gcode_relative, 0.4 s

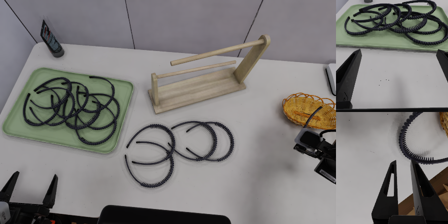R 269 -400 81, 39 -19 -90, 78 -46 43, 16. L 127 338 95, 99 4 -13, 4 -100 0, 94. Camera 67 -3 657, 44 5 -89, 11 -99 0

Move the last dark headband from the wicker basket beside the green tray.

T1 G91 G1 X16.8 Y-8.2 Z-40.8 A0.1 B0.1 C-0.3 S17.3
